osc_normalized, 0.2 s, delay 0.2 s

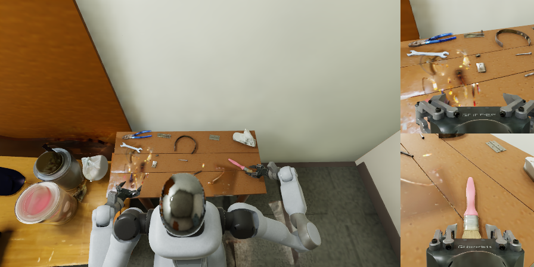R 409 -403 24, 43 57 -70, 80 -60 1, 52. L 293 329 119, 77 -24 -59, -28 -96 2, 102. Camera -175 -31 1391, 54 -3 -84, -3 -100 2

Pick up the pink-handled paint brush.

[0.011, 0.016, -0.021, 0.000, 0.000, 0.000, 0.01, 0.000, 0.000, 0.000, 0.000, 0.000, 0.000, -1.00]
